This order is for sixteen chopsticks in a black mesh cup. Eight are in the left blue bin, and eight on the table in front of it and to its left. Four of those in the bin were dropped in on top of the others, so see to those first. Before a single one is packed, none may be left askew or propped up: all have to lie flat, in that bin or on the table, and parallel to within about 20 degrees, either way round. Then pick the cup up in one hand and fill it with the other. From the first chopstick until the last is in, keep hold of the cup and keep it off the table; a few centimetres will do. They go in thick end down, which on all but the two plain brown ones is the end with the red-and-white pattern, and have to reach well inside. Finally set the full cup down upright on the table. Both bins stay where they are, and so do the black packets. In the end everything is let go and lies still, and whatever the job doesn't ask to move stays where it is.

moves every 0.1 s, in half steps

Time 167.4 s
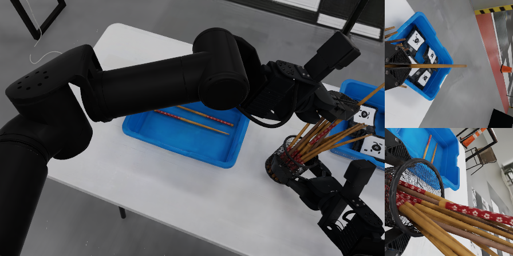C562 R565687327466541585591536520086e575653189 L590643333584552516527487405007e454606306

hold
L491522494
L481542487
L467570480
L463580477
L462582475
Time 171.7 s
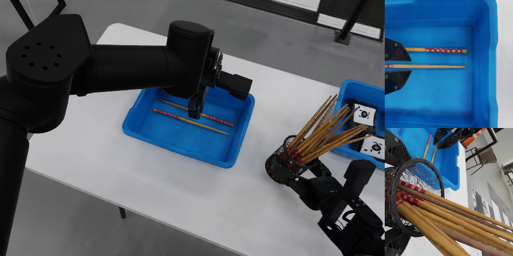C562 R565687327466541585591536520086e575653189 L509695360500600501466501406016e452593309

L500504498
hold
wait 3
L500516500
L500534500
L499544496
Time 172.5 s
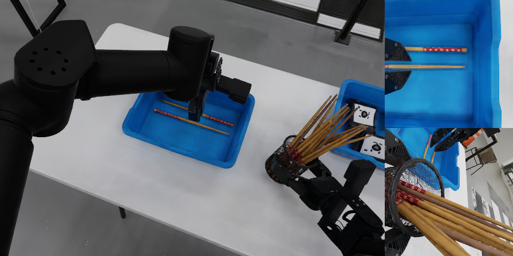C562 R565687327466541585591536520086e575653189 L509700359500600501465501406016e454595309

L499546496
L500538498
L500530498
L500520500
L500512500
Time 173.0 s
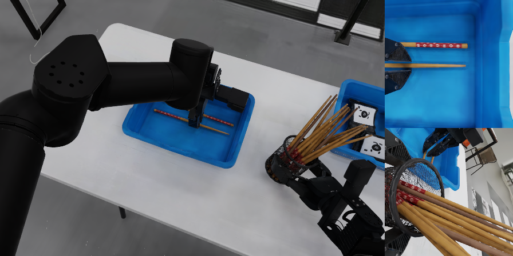C562 R565687327466541585591536520086e575653189 L509707359500600501465501406016e457600308

L500504500500500500484
L500502500500500500484
L500500500500500500491
L500500500500500498495
L500500500500500498495
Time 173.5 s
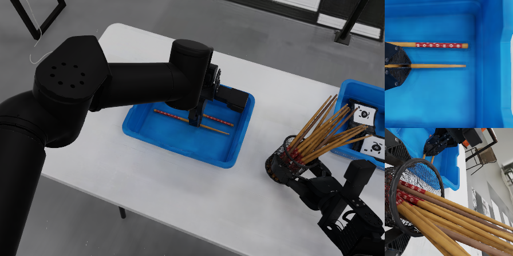C562 R565687327466541585591536520086e575653189 L508708359500600501465501406006e457600308

L500500500500500500495
hold
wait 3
L500476500
L500454500498500498495
L504404507501498496495
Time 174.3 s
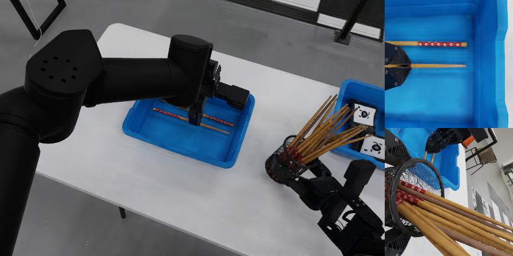C562 R565687327466541585591536520086e575653189 L508704358500600499465499406006e455598308

L502368508501496496495
L512348508502500491495
L514350507504500491495
L546370487509506474495
L584390469514514456495e423484491
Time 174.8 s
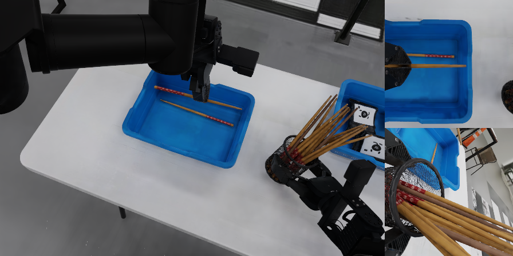C562 R565687327466541585591536520086e575653189 L515669356515599503464508407006e441581310

L600412450514518448495e422514487
L613428441515518444495
L613436433508508447495
L612436435500500449495
L610436437487484456495
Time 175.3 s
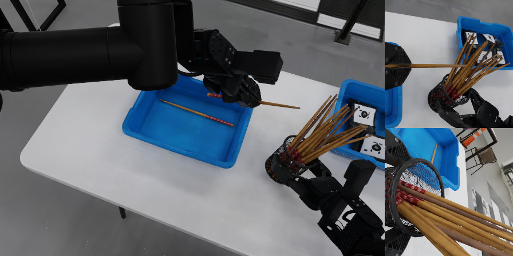C562 R565687327466541585591536520086e575653189 L543650342559581508470531410006e430588307

L606438440474468460495
L610434439465460466495e560564504
L603438443458456472495e577578499
L612454457457456468495
L617470475458456465495
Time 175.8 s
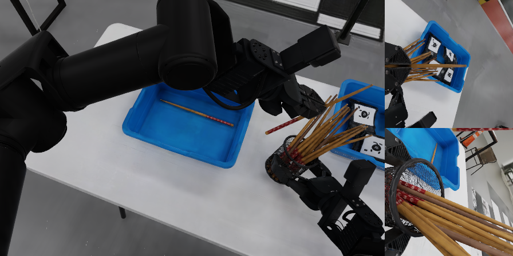C562 R565687327466541585591536520086e575653189 L569636329576564511510505401006e444603307

L602514500470468473495
L590540523483480477495
L556542528491488487495
L533534512495494493495
L514512511
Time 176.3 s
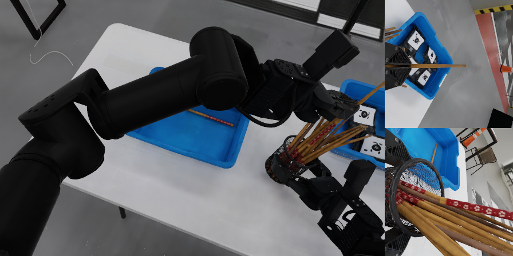C562 R565687327466541585591536520086e575653189 L589642333584552516527486405006e457616302

L502508502
L500500500
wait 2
L491520496
L482540491
L470570483
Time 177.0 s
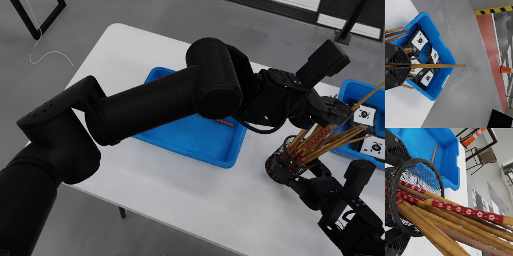C562 R565687327466541585591536520086e575653189 L587648332584551517527486405006e454619300

L465580478
L463582477
L465574478
L476552484
L486534489
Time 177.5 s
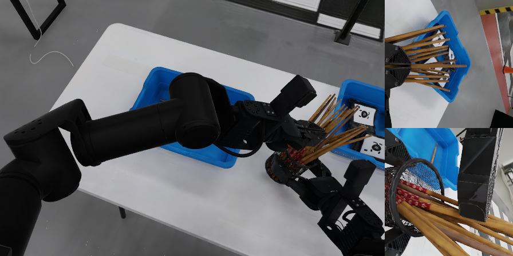C562 R565687327466541585591536520086e575653189 L579664328584552517527486405006e446626296

L493514495502502500514
L497506496502502502511
L500502498500500502509
hold
hold
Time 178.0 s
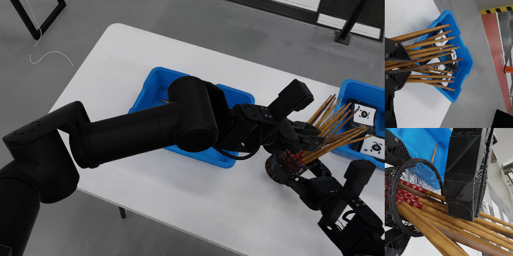C562 R565687327466541585591536520086e575653189 L579666327584552516527487405017e444626295

hold
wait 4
L481488498498496500500
L462478495494490501500
L433482513482470502500
L414492527472454503500
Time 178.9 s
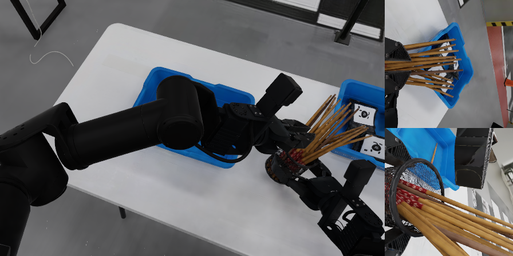C562 R565687327466541585591536520086e575653189 L569662328580555524542479412017e439627294

L414508541469448506500
L426518547466444505500
L430522549466442505500
L432526548466444505500
L430524550466444505500e512534469
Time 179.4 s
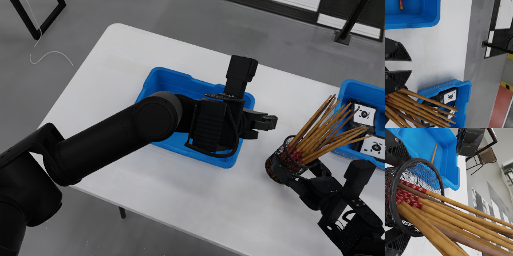C562 R565687327466541585591536520086e575653189 L551665339561568541577463448017e435634287

L429526551464442505500e519532472
L432526548464442503500
L428526549466442505500
L430526549464442505500
L430526549464442505500
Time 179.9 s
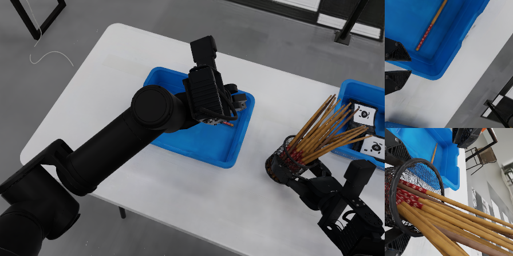C562 R565687327466541585591536520086e575653189 L531673353530586540591461514017e442638284

L430522550466442505500
L432518550466442505500e508464539
L432520550466442505500e478426574
L422518558469442510500
L425526556470444512500
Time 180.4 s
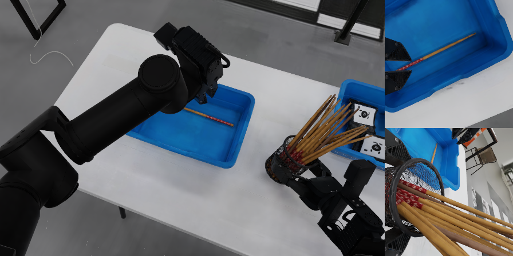C562 R565687327466541585591536520086e575653189 L513679364510598520569479569017e444627294

L434536548469444510500
L452560534473450509500
L473580520475456507500
L491568504482472504500e557480509
L492542502490484502500e532480508
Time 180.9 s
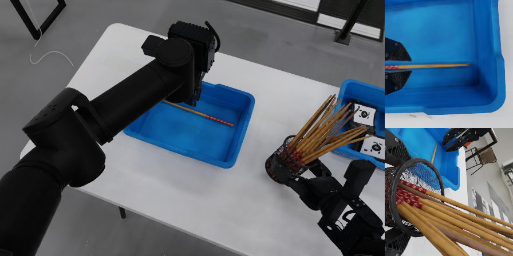C562 R565687327466541585591536520086e575653189 L506694369501600500541500591017e457619300

L491514508499492504500
L496504503
hold
L496502501
L496502501
L496502501
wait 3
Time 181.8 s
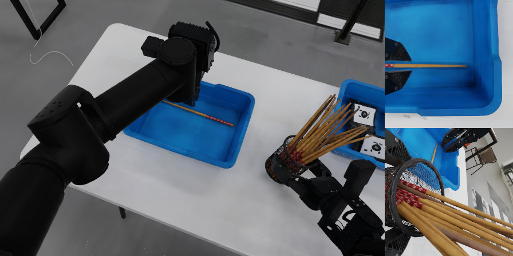C562 R565687327466541585591536520086e575653189 L505695370500600500538500592017e459618300

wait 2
L498518500
L498534502
L497546496
L499546496
L499538496
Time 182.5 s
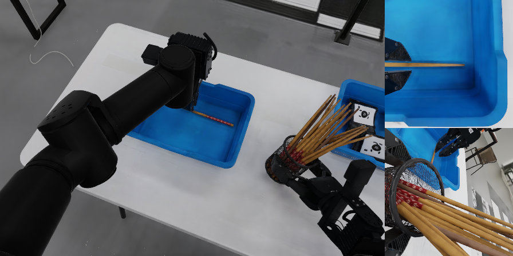C562 R565687327466541585591536520086e575653189 L504704371500600500538500592017e462619299

L501530496
L502518500
L502508500
L504500501500500498483e499488506
L504500501500500498483e497488507
